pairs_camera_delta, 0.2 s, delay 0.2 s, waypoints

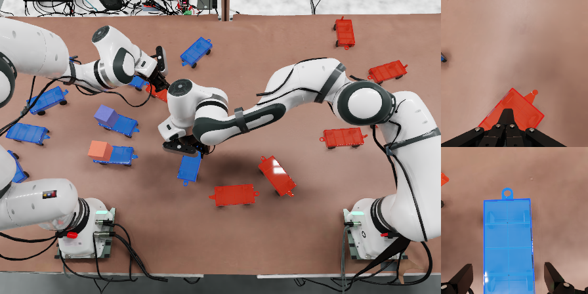R -115 28 1028, -2 56 83, -97 -20 11, 88. L -219 -251 1105, 42 27 87, 17 92 -36, 0. Camera 1041, -1 -34 -94

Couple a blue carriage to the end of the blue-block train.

R: position x=+0 y=-2 z=+2 rotation rx=+2.2 ry=-0.6 rz=+0.2 grip=+1 | L: position x=-4 y=+3 z=-5 rotation rx=+0.2 ry=-0.4 rz=+0.4 grip=+1
